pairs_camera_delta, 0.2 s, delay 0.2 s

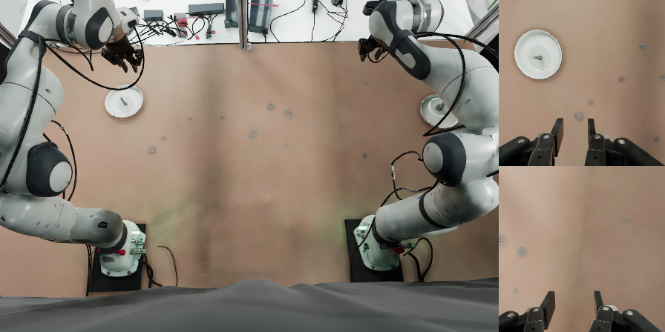R 439 -398 1103, -1 30 95, 99 -14 5, 48. L -427 -351 1084, -4 33 94, 100 1 4, 31. Camera 1309, -1 -33 -95

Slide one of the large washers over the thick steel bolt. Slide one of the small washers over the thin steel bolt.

R: position x=-43 y=+11 z=+43 rotation rx=+0.3 ry=+0.9 rz=+1.0 grip=-1 | L: position x=+43 y=+13 z=+44 rotation rx=+0.3 ry=+0.2 rz=-1.1 grip=+1
